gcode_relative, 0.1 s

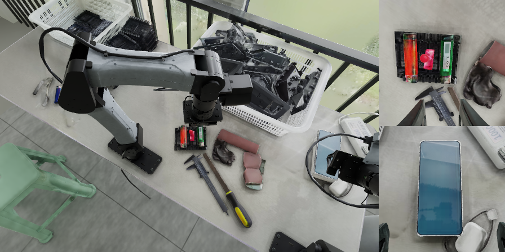R 270 -276 135, 60 13 -79, 21 -98 -1, 95. L 160 140 143, 10 9 -99, 60 -80 -2, 30. Camera -114 2 695, 39 26 -88, 54 -84 -1

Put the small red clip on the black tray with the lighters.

M2
